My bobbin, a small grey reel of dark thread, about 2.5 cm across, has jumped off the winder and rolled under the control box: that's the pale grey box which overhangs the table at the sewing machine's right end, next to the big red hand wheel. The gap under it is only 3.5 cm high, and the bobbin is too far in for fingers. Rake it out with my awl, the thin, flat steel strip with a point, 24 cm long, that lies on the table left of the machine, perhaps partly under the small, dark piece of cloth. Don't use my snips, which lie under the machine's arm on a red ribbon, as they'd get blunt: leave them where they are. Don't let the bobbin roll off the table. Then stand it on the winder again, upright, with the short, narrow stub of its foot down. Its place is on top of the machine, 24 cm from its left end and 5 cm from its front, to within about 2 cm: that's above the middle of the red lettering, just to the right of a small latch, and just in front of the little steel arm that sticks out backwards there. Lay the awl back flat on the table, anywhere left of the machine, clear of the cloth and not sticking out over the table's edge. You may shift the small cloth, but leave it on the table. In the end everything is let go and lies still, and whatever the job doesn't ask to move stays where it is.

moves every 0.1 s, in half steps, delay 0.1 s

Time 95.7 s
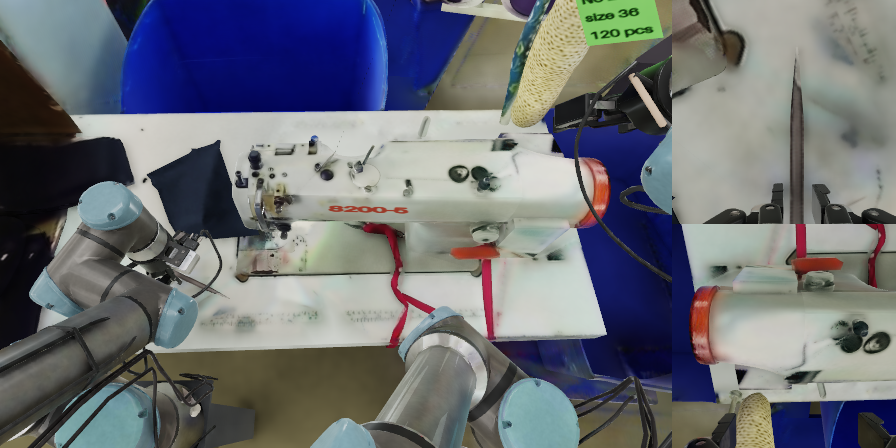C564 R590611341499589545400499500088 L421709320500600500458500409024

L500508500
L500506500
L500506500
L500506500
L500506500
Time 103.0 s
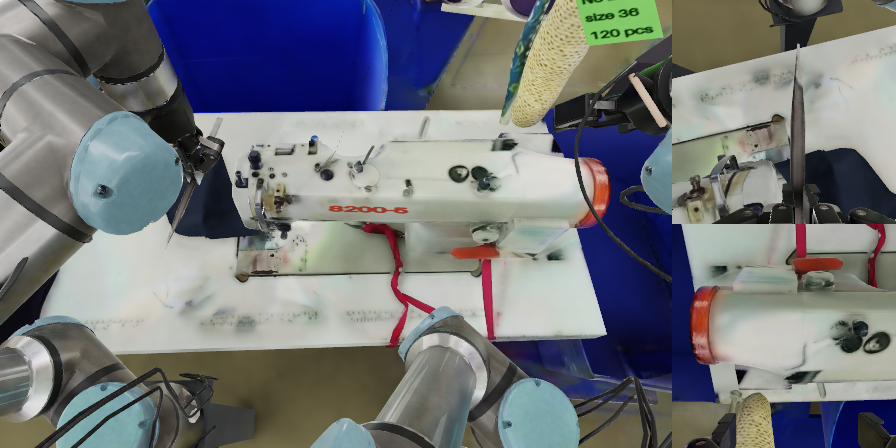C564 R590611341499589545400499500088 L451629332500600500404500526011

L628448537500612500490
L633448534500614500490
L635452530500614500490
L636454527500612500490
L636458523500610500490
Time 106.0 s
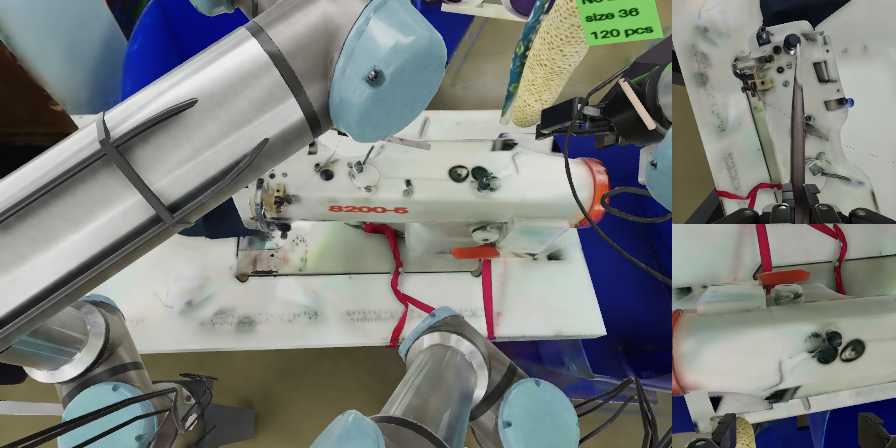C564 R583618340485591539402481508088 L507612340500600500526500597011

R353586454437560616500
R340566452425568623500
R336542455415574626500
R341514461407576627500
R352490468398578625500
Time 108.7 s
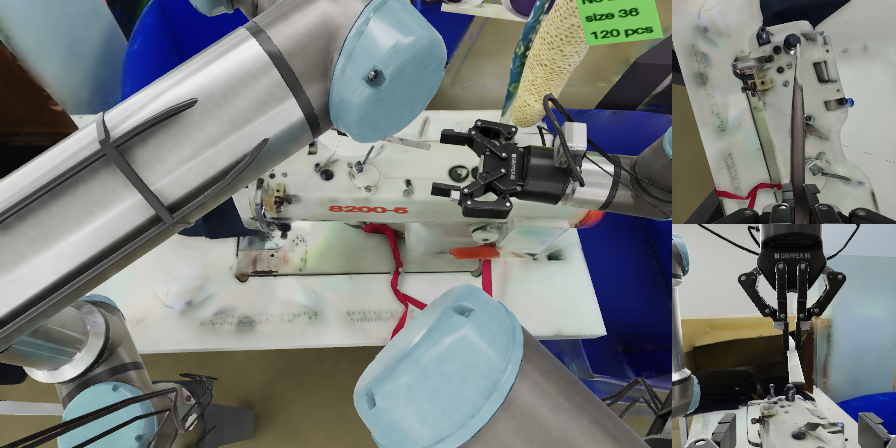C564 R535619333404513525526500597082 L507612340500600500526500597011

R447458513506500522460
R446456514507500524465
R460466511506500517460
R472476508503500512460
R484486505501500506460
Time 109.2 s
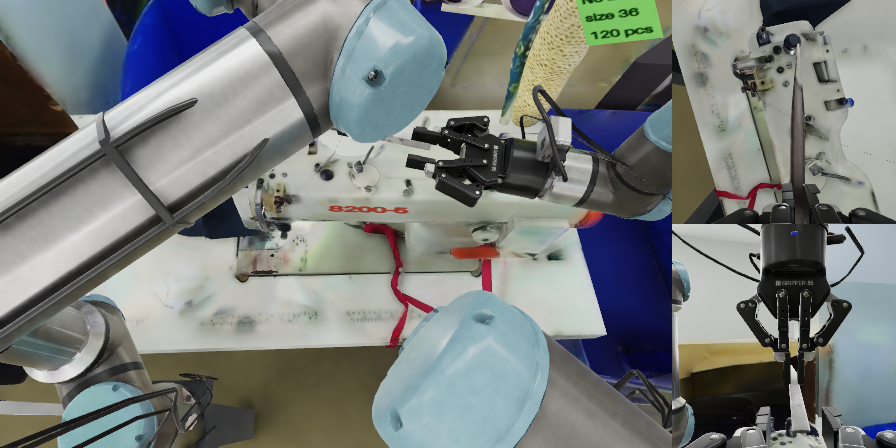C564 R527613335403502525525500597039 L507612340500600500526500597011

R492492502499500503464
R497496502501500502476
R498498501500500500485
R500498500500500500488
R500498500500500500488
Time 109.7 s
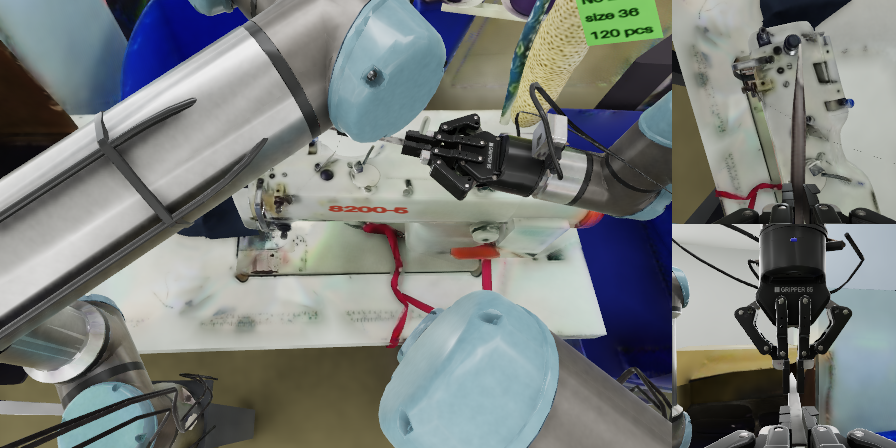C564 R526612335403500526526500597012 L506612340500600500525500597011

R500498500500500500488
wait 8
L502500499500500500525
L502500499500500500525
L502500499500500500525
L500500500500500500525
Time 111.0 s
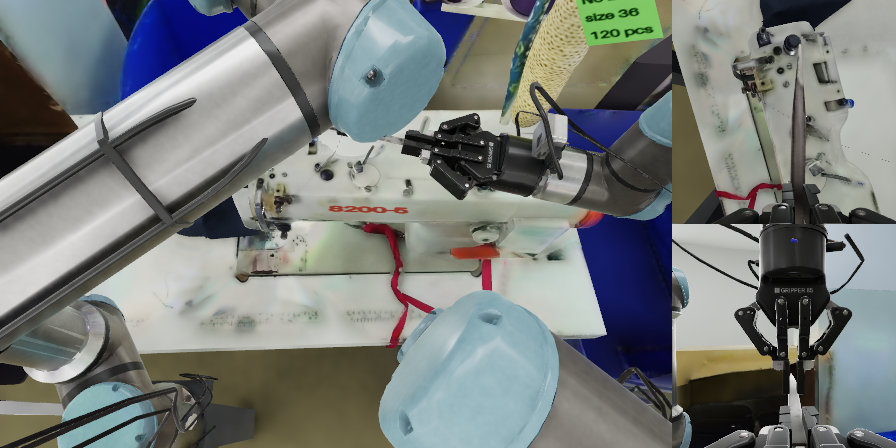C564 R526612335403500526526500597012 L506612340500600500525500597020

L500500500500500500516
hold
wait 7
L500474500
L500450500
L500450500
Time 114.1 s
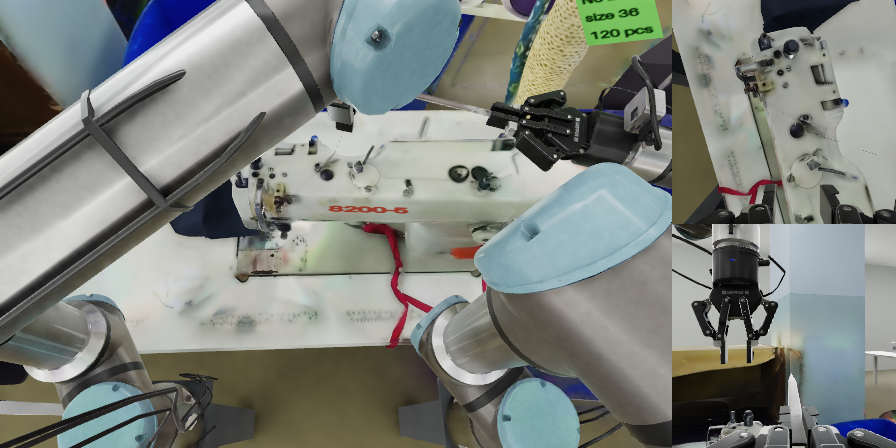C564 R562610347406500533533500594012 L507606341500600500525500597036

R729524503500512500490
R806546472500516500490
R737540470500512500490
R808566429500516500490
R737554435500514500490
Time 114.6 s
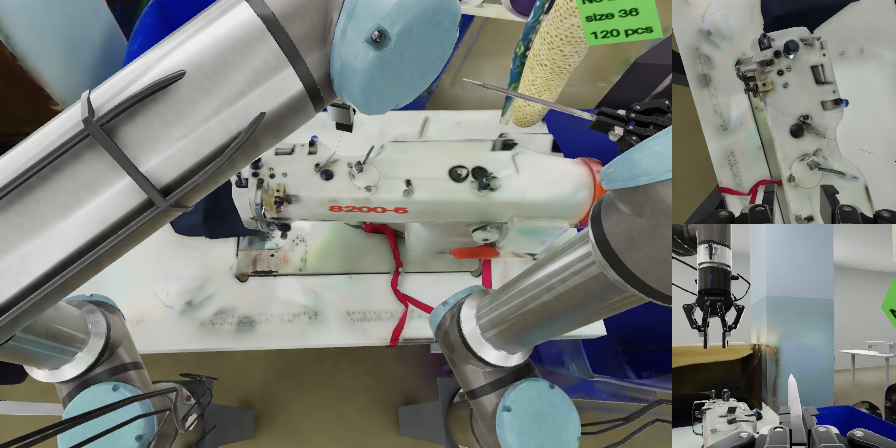C564 R605615347408500540540500592012 L507606341500600500525500597036

R796582385500518500490
R724566403500514500490
R768594351500516500490
R700576378500512500490
R727602331500514500490
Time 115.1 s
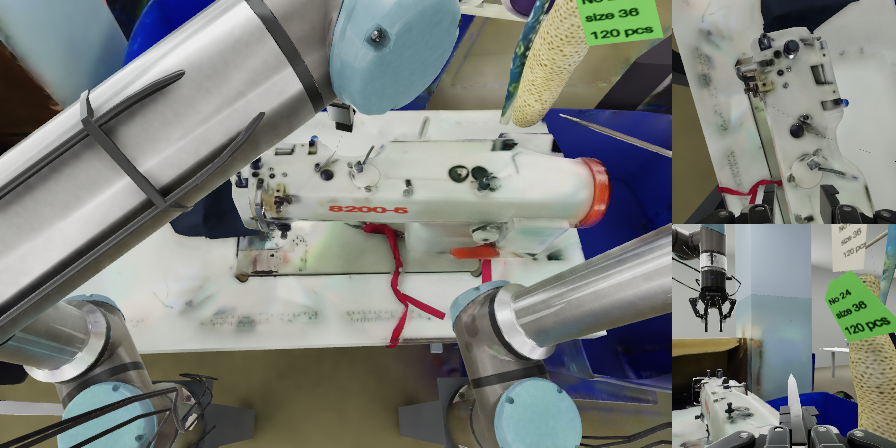C564 R641625333412500547547500588012 L507606341500600500525500597036

R669580366500510500490
R683600328500512500490
R634578367500510500490
R638590343500512500490
R624590342500510500490
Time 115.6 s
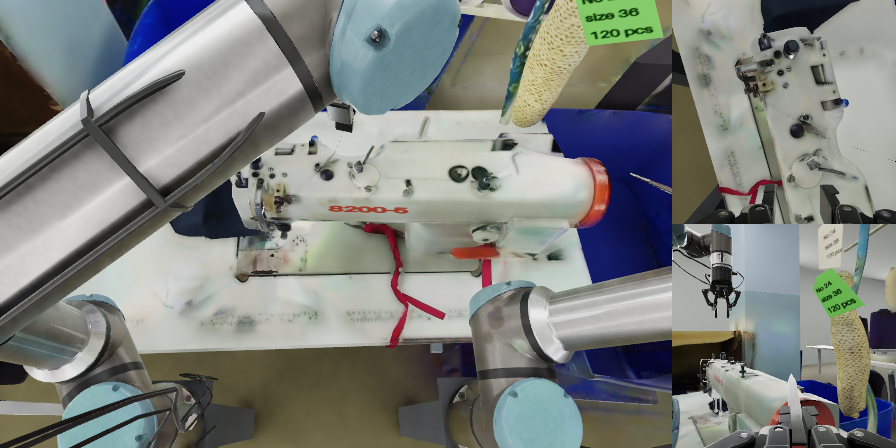C564 R669638311415500552552500585012 L507606341500600500525500597036

R602580360500510500490
R570560396500506500490
R542538435
R521522466
R511512484
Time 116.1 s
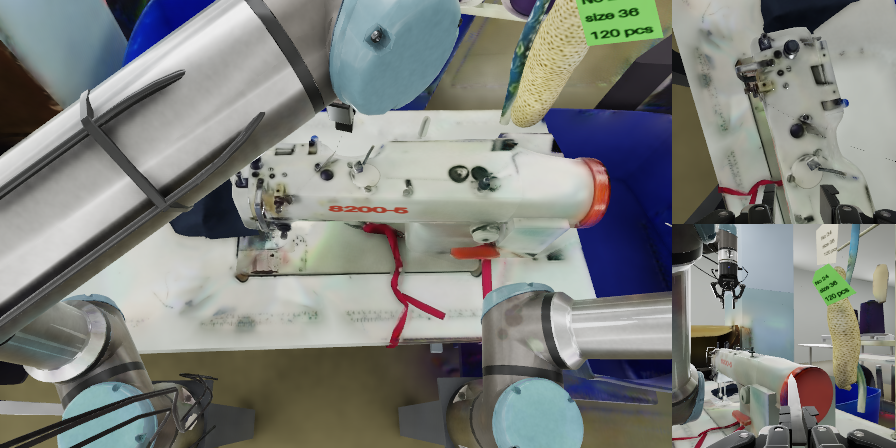C564 R683648292417500556556500583012 L507606341500600500525500597036

R505506492
R502504496
R501502497
R502502499
hold
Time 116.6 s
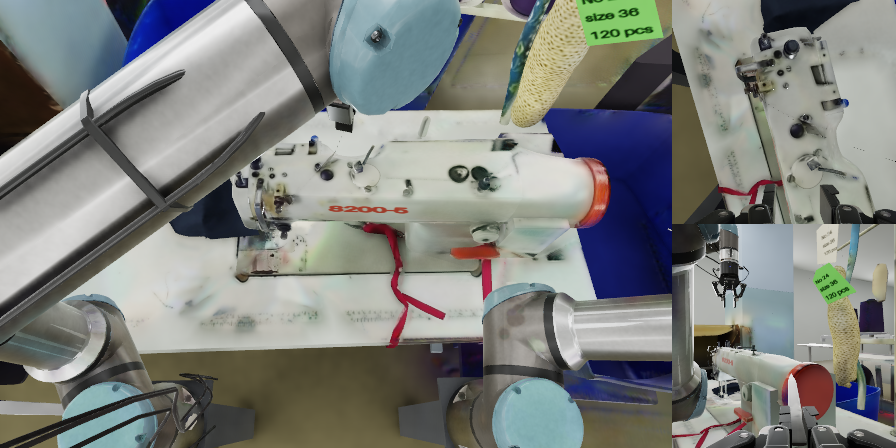C564 R683649291417500556556500583012 L507606341500600500525500597036

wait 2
R503530528499496498490
R506610597498488497490
R495714688497476495490
R494698675495478496490
R489658640496482498490
R464702679497478495490
R467656637498484497490
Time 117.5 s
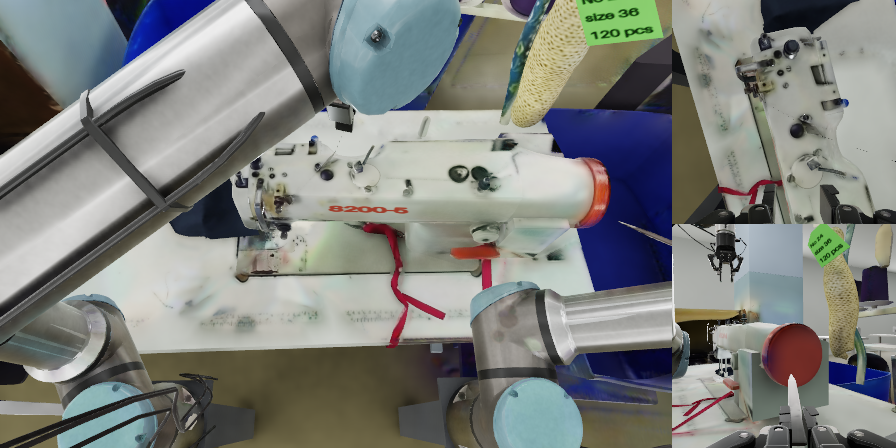C564 R684672311412502548548500588012 L507606341500600500525500597036

R441706679497478495490
R449658639498484497490
R444648628498484497490
R458602589499488498490
R472566557499492498490
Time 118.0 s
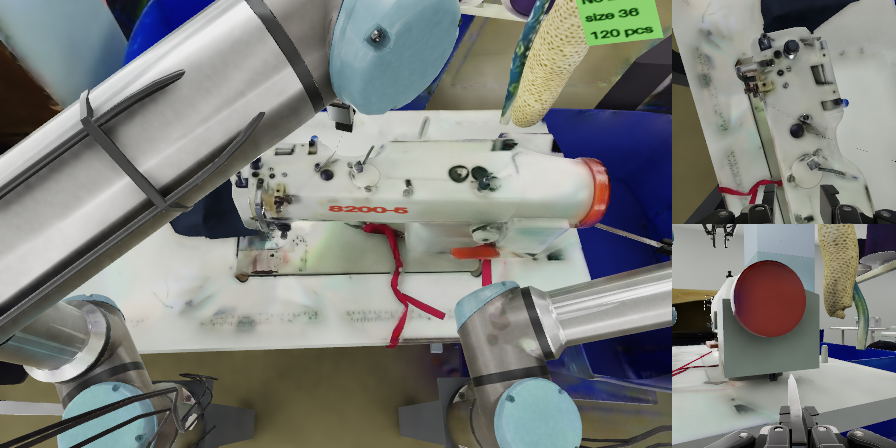C564 R677698333408505540540500592012 L507606341500600500525500597036

R482536532
R492518517
R495508508
R496504505
hold
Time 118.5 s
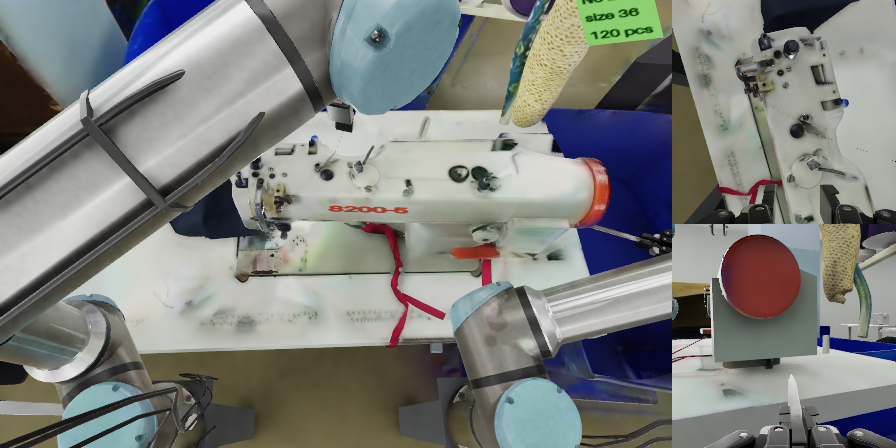C564 R674704338407505537537500593012 L507606341500600500525500597036

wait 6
R499498503
R498498508500498500490
R490500518501494502490
R484500528501490502490
R484502528501490502490
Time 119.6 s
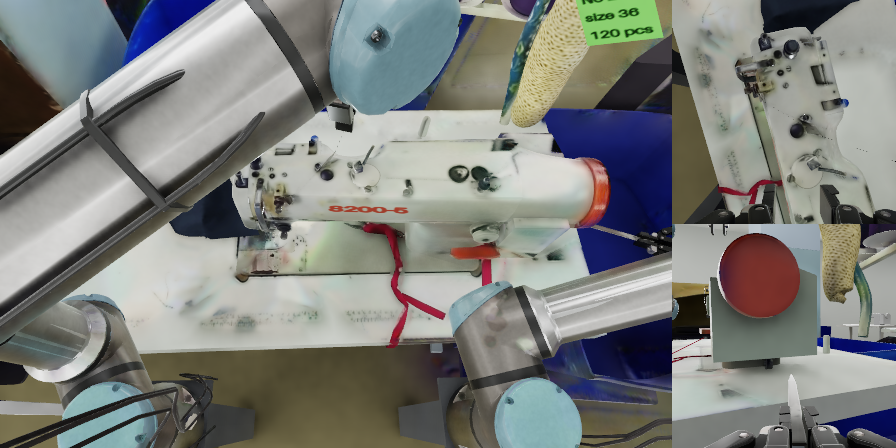C564 R673704339407505537537500593012 L507606341500600500525500597036

R481504530501488502490
R479506534501486502490
R483504529500488500490
R480506533500488500490
R479506534500488500490
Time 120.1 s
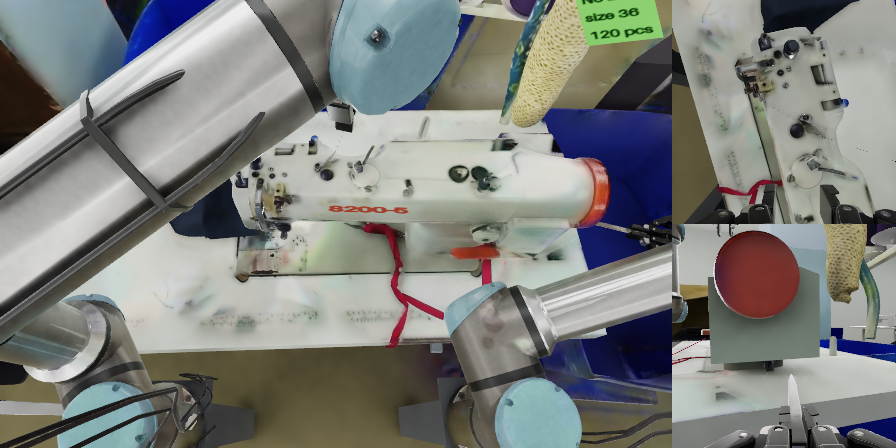C564 R671704344405504531531500595012 L507606341500600500525500597036

R479506531501488502490
R479506534501486502490
R477506535501486502490
R480504533501488502490
R479504534501486502490
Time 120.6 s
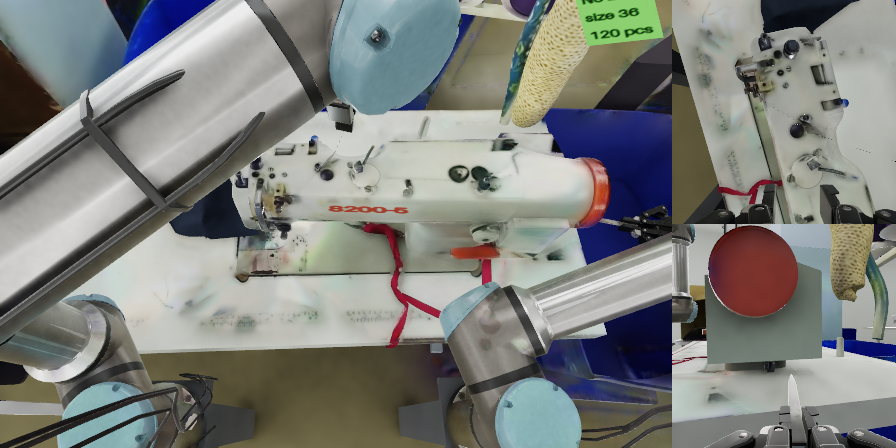C564 R668705349403504525525500597012 L507606341500600500525500597036

R478504537501486502490
R481504530500488500490
R479506531500488500490
R479506534500488500490
R481506530500488500490
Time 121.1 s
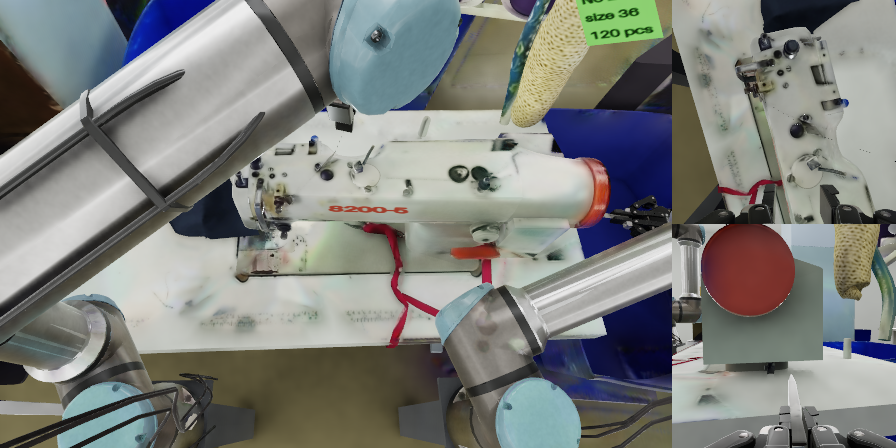C564 R664705354402503519519500598012 L507606341500600500525500597036

R479506534501488502490
R479506534501486502490
R480504533501488502490
R476504533501486502490
R474504534501486502490
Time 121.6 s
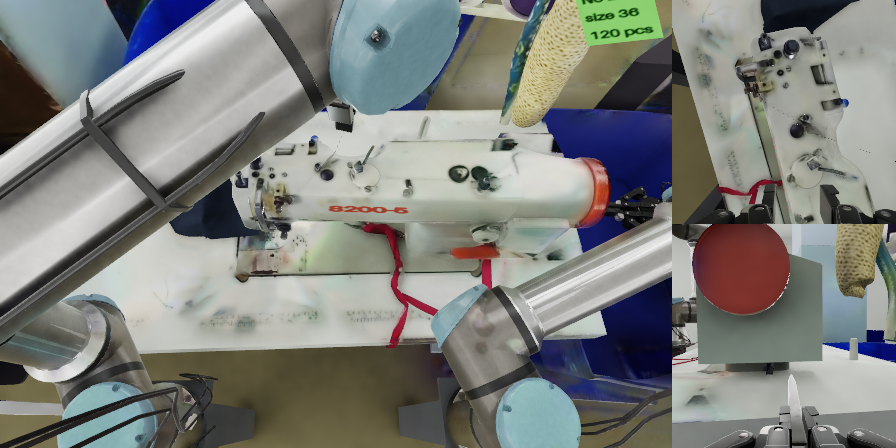C564 R661706359401503512512500599012 L507606341500600500525500597036

R476504529500488500490
R471504525500488500490
R467504523500488500490
R468504517500488500490
R463504516500488500490
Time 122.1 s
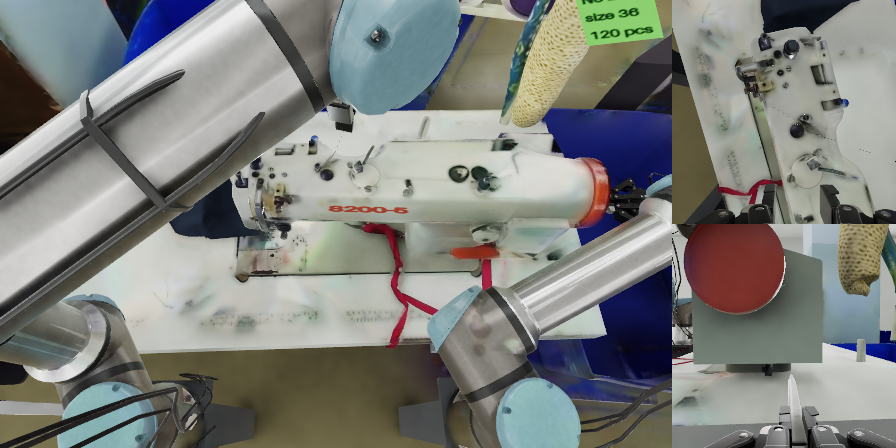C564 R657706363400503506506500600012 L507606341500600500525500597036

R462502514500488500490
R467502511500490500490
R462502511500490500490
R462500511499488498490
R464498510499490498490
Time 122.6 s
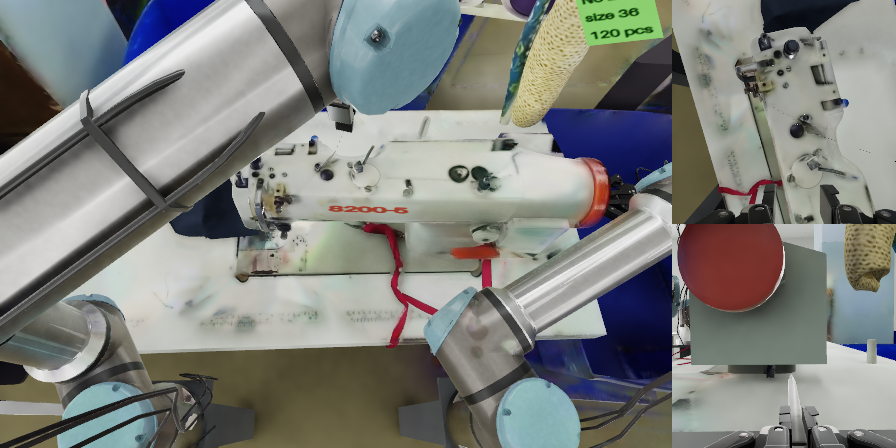C564 R652707365400502500500500600012 L507606341500600500525500597036

R461498512499488498490
R459498513501488497490
R462498511502488499490
R463498508502488499490
R464498506502486499490
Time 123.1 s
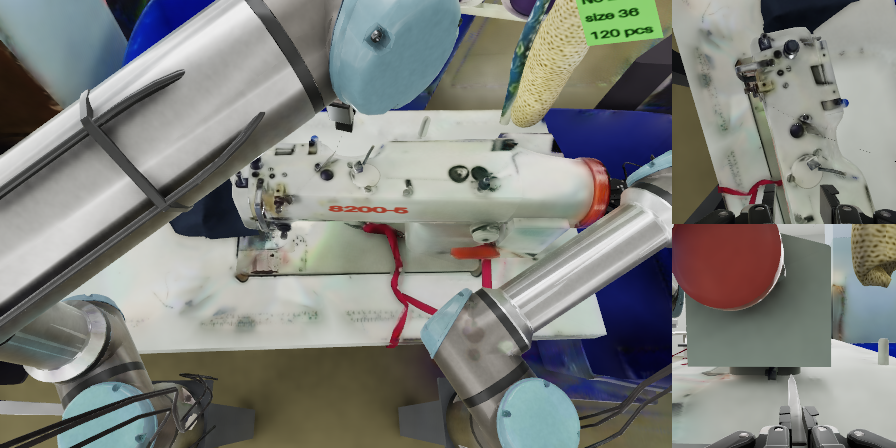C564 R646707367400503495495500600012 L507606341500600500525500597036

R470498497502486499490
R476498491500486500490
R485500483500488500490
R491500477500490500490
R499500475500490500490
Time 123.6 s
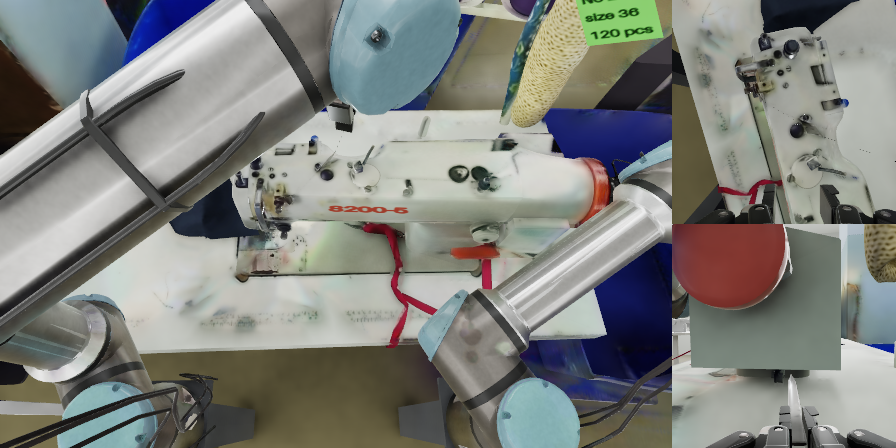C564 R642707366401503488488500599012 L507606341500600500525500597036

R502498473502490499490
R505498474502490499490
R505498481502492499490
R507498481502492499490
R507498481500492500490
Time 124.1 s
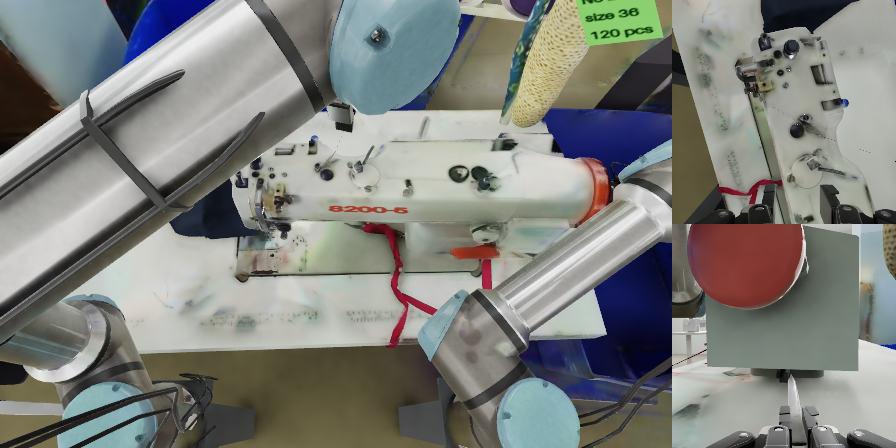C564 R642707363401503483483500599012 L507606341500600500525500597036

R508498483500492500490
R508498483500494500490
R507500484500494500490
R506502487
R506502487500496500490
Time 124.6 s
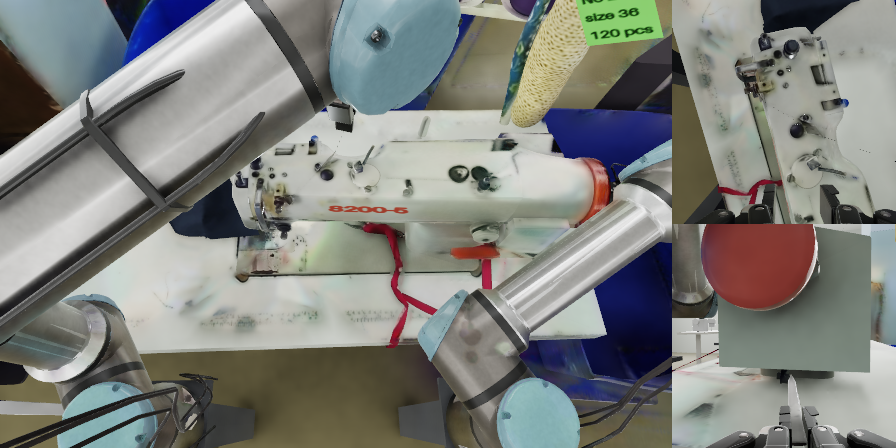C564 R643706360402503480480500598012 L507606341500600500525500597036

R506502487
R504502488500496500490
R505502490
R505502490500496500490
R505502490
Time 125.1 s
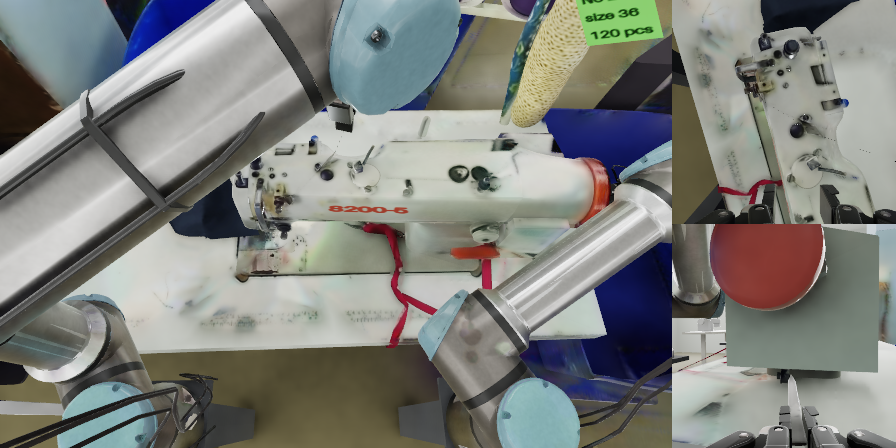C564 R643706359403503478478500597012 L507606341500600500525500597036

R505502490500496500490
R506502491
R505502492500496500490
R505502492
R504502491
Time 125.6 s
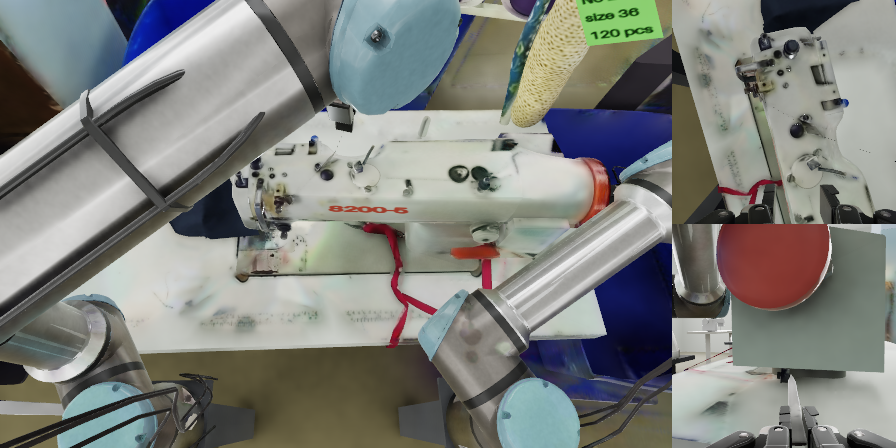C564 R644706357403503476476500597012 L507606341500600500525500597036

R504502491500496500490
R504502491
R505502492
R503502493
R502502496
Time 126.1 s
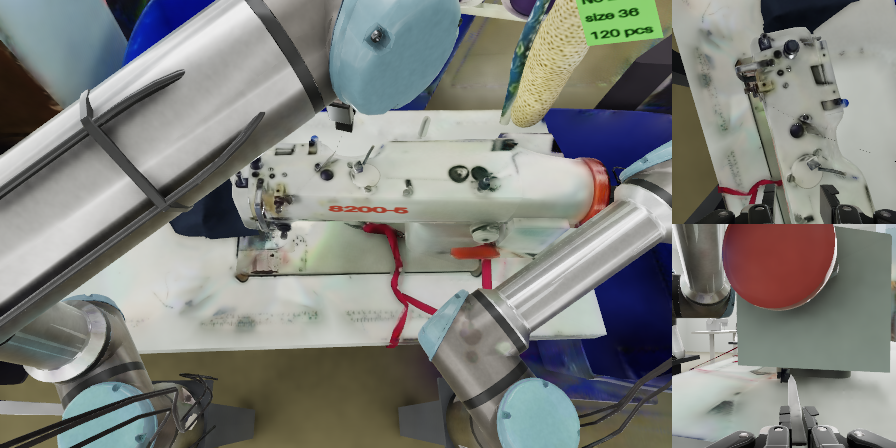C564 R644706356403503474474500597012 L507606341500600500525500597036

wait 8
R499498498500498500490
R499498494
R496498486500494500490
R493498481500490500490
R492496475500488500490
R491494470500486500490
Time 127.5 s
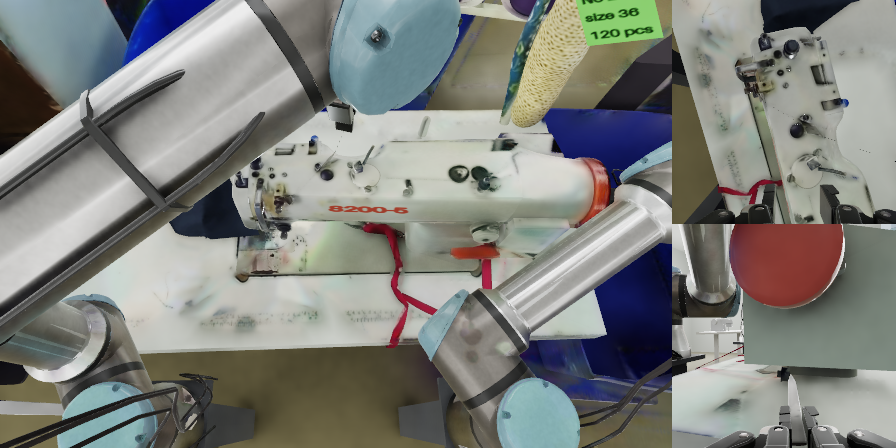C564 R644707354404503472472500596012 L507606341500600500525500597036

R492494467500484500490
R492496463500482500490
R493496462502482499490
R495496461502482499490
R498496462502482499490
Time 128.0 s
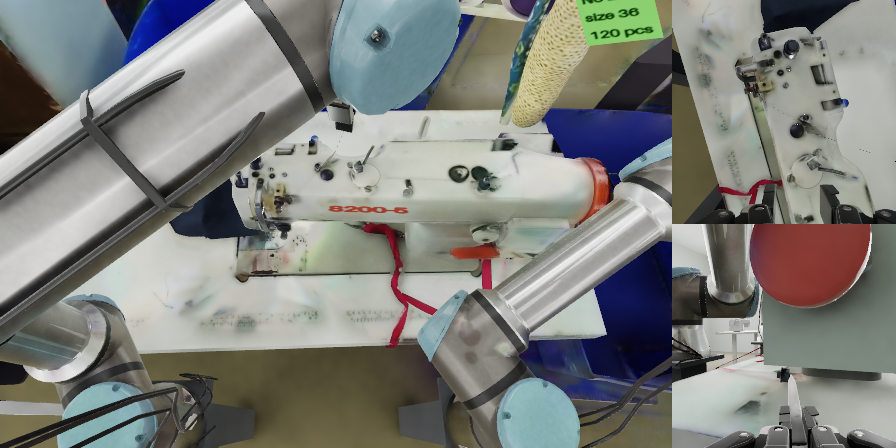C564 R643707349407503464464500593012 L507606341500600500525500597036

R500494462502484499490
R504494460502486499490
R507494461501488497490
R509494457501490497490
R512494455501494497490
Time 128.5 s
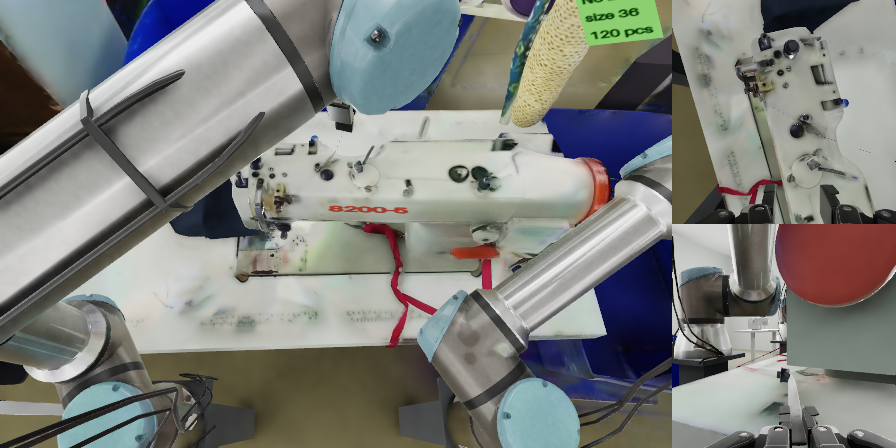C564 R644707343410504457457500590012 L507606341500600500525500597036

R512494462
R512494462
R514494461
R513494464500502500490
R515494460499504498490
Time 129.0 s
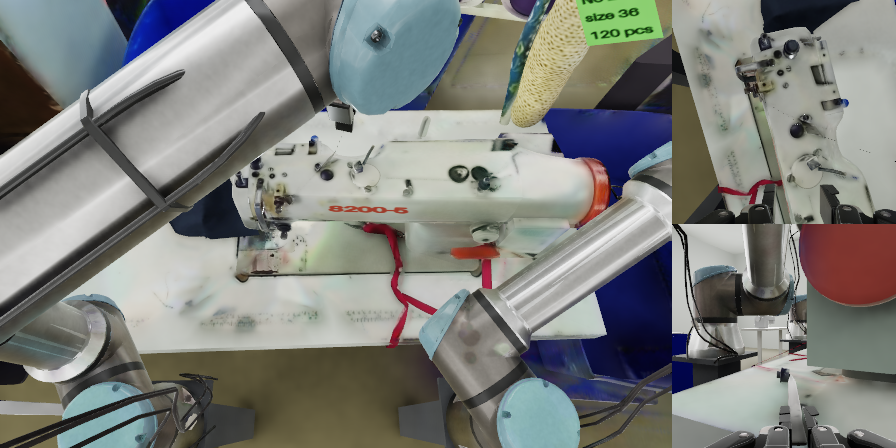C564 R645706337411504455455500589012 L507606341500600500525500597036

R515494460499508498490
R515494460501508497490
R514494458501512497490
R516494457502516499490
R515494456502518499490
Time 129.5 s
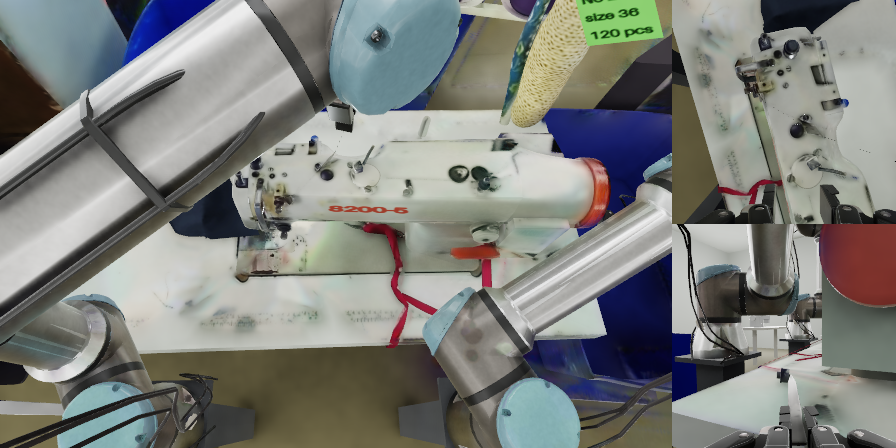C564 R648706331409505458458500591012 L507606341500600500525500597036

R515494456500522500490
R512496462500520500490
R512496462499520498490
R512496462499522498490
R513496459501524497490
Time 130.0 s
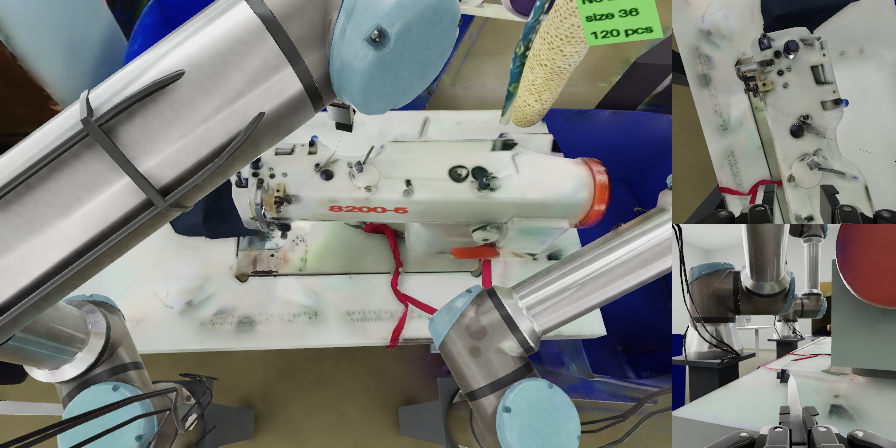C564 R650706325406505468468500595012 L507606341500600500525500597036

R513494457501526497490
R513494459501526497490
R510494459499526498490
R510494459500526500490
R509496457500526500490
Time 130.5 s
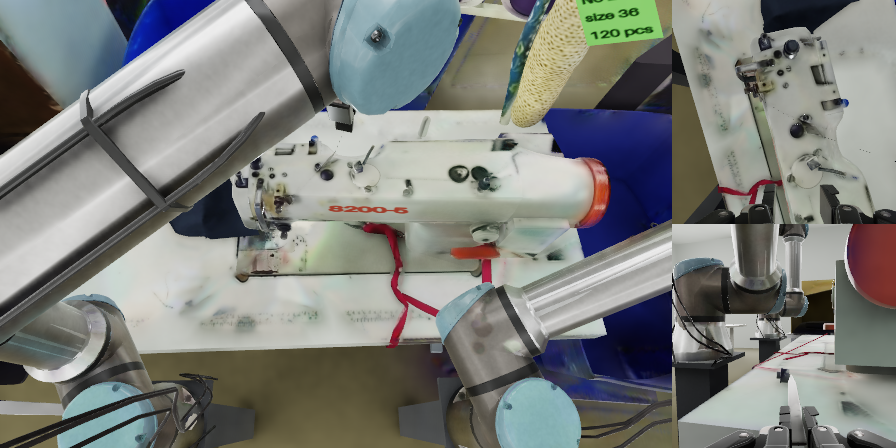C564 R652706318402506480480500598012 L507606341500600500525500597036

R508496455500528500490
R505496466499522498490
R504496465501522497490
R501494464501522497490
R501494460501524497490
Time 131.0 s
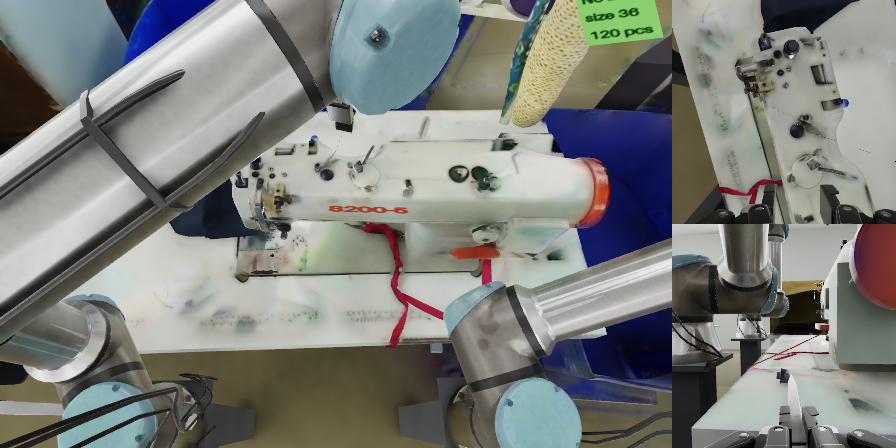C564 R653705312400506493493500600012 L507606341500600500525500597036

R502494457499526498490
R500496462499524498490
R499496461499524498490
R497496460499526498490
R496496458500526500490
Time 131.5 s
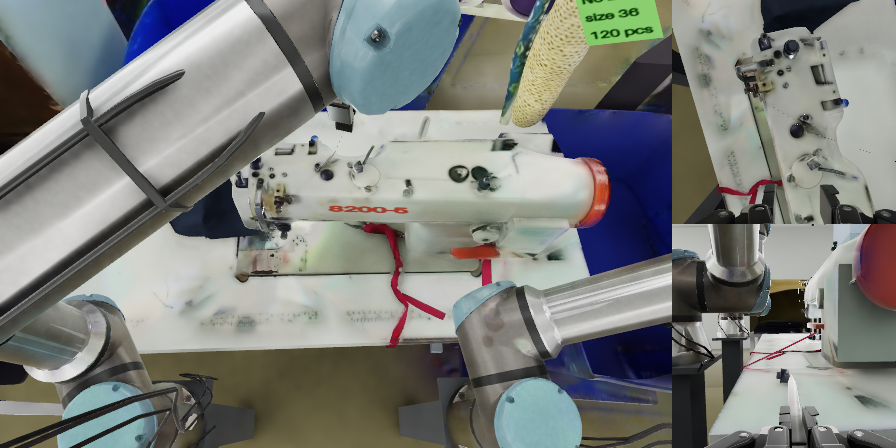C564 R653705306400507505505500600012 L507606341500600500525500597036

R496496455500528500490
R497496460500526500490
R494496459499526498490
R492496460499526498490
R491494459499526498490
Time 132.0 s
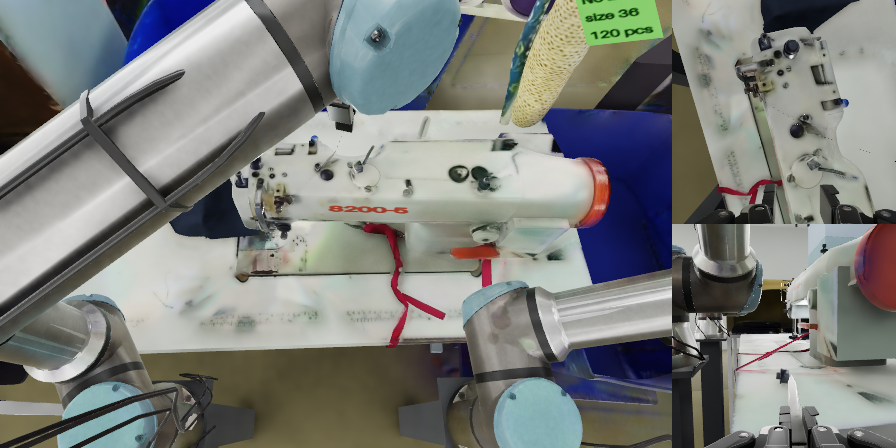C564 R652705299402507520520500598012 L507606341500600500525500597036

R490494457499528498490
R490496461499524498490
R488496461499526498490
R486496462499526498490
R485496460499526498490
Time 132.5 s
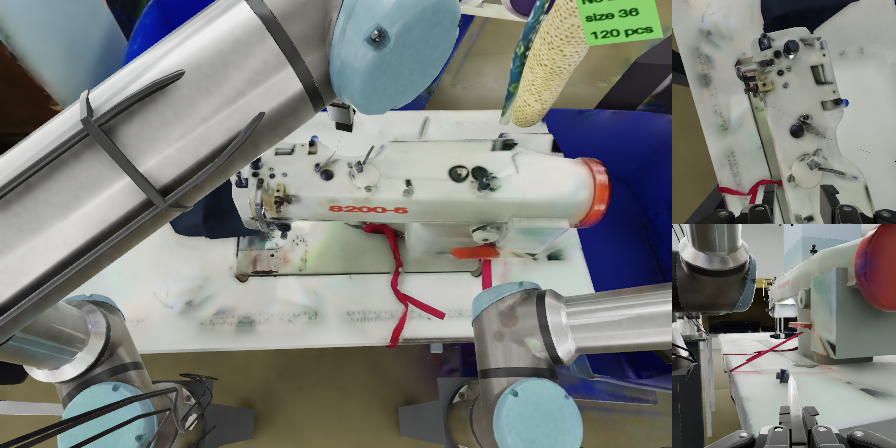C564 R651705293406508533533500594012 L507606341500600500525500597036

R484496458500528500490
R486496466500522500490
R485496467500522500490
R483496468499522498490
R481496465499524498490
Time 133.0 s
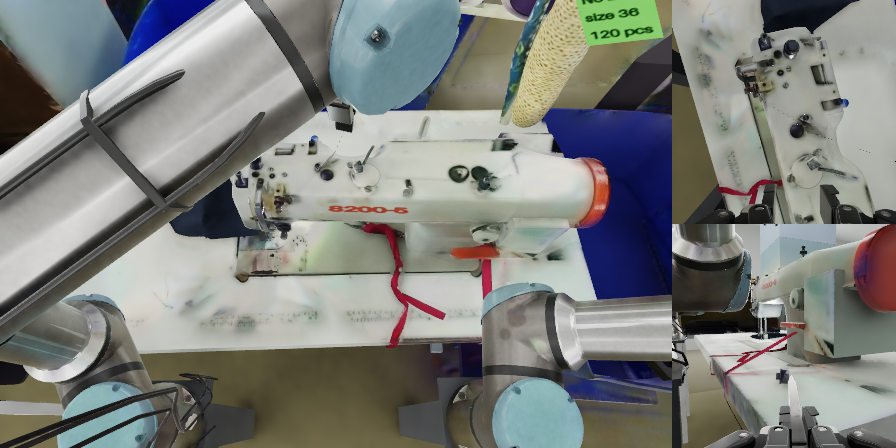C564 R649704287411508544544500590012 L507606341500600500525500597036

R480496463499526498490
R481496465499526498490
R479496466499526498490
R476496465499526498490
R474496465500526500490
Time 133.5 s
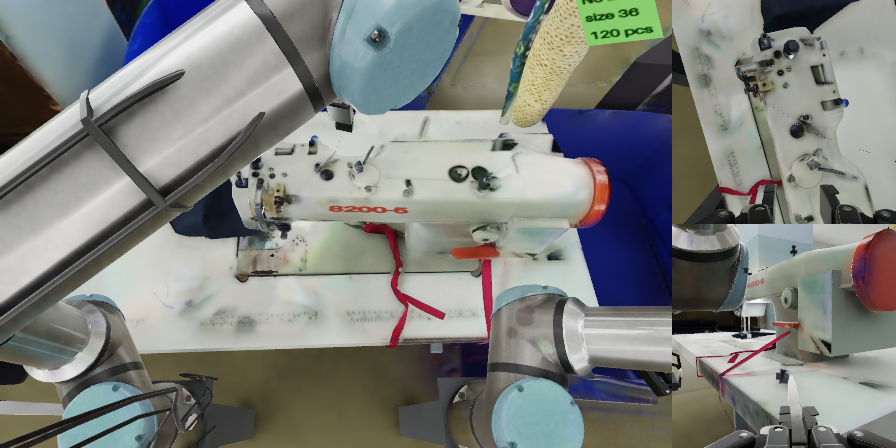C564 R646704282416509554555500584012 L507606341500600500525500597036

R474496465500528500490
R476496468500526500490
R474496469499526498490
R472496470499526498490
R473496472499524498490
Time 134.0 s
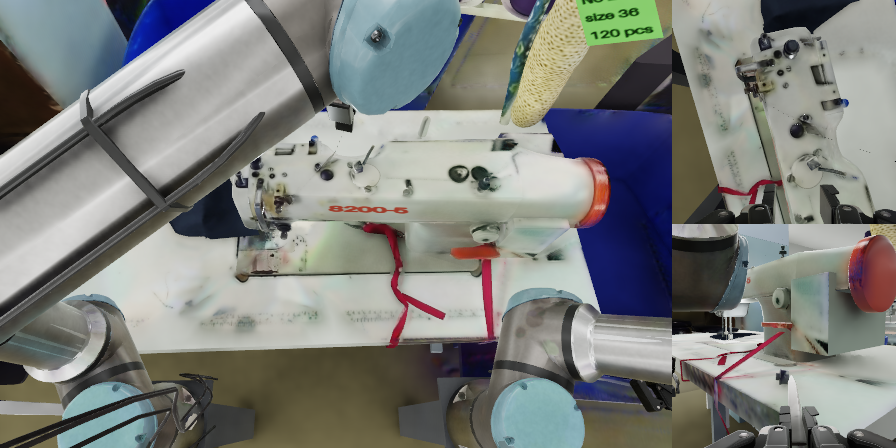C564 R642704277426509566566500575012 L507606341500600500525500597036

R473498472499524498490
R475498475500522500490
R478498479498520501490
R479498480498518501490
R481498484498516501490
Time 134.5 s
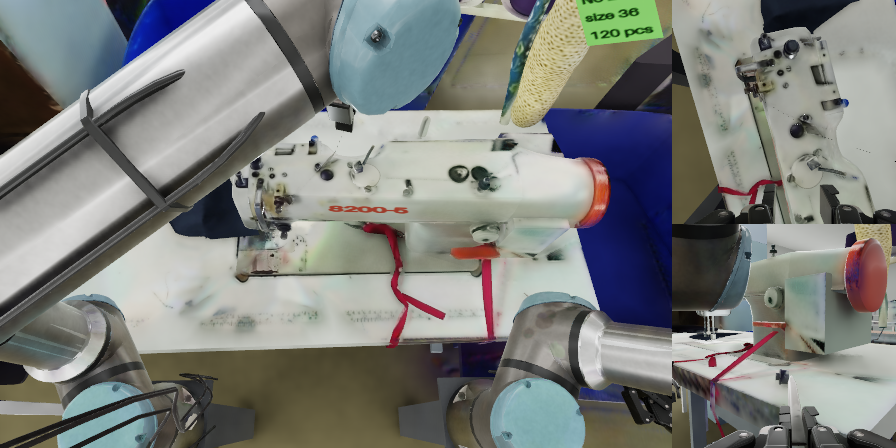C564 R638704273433509574574500567012 L507606341500600500525500597036

R482498485500514500490
R483498487499514498490
R483496487499512498490
R486496488499512498490
R487498489500510500490
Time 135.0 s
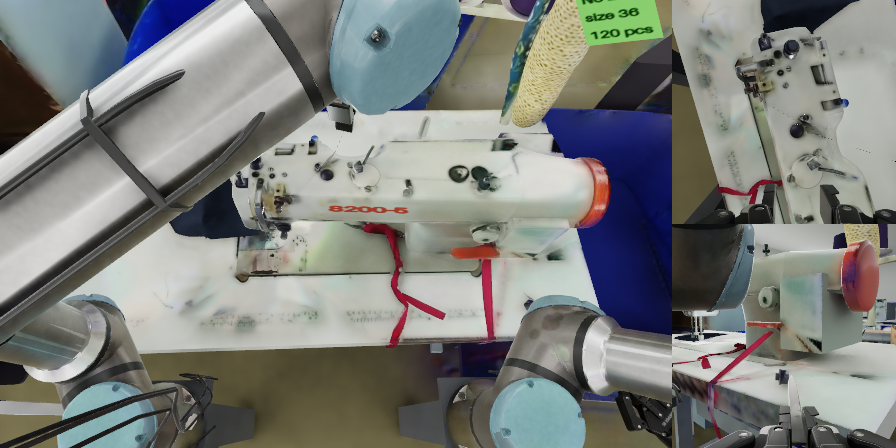C564 R636704271439510578579500562012 L507606341500600500525500597036

R488498491500510500490
R489498493500508500490
R489498493500508500490
R491498494500506500490
R492498495
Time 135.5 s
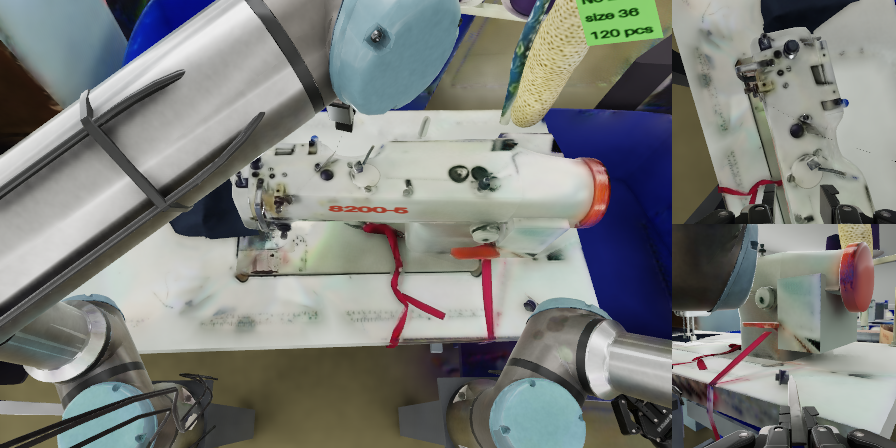C564 R634704269443510581582500558012 L507606341500600500525500597036

R495498496499504498490
R495498496
R495498496499504498490
R492498495500506500490
R492498495
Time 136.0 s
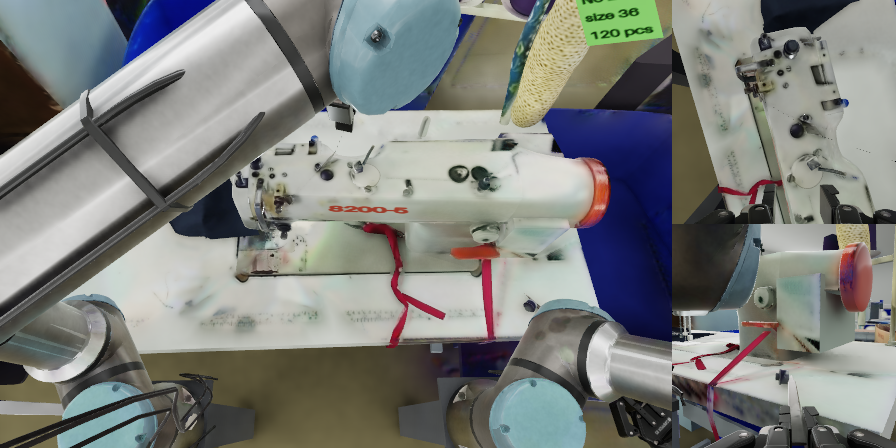C564 R633704268444510582583500556012 L507606341500600500525500597036

R492498495
R492498495500506500490
R492498495
R493498497
R493498497499504498490
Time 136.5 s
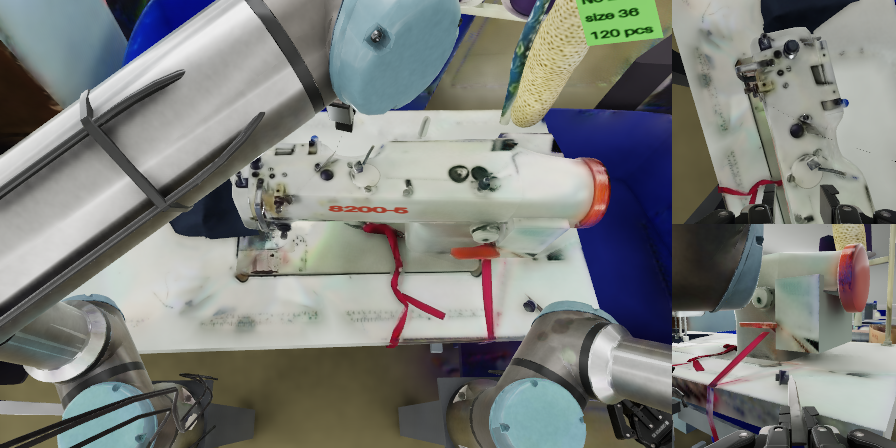C564 R632703267447510584585500553012 L507606341500600500525500597036

R496498498
R496498498
hold
hold
hold
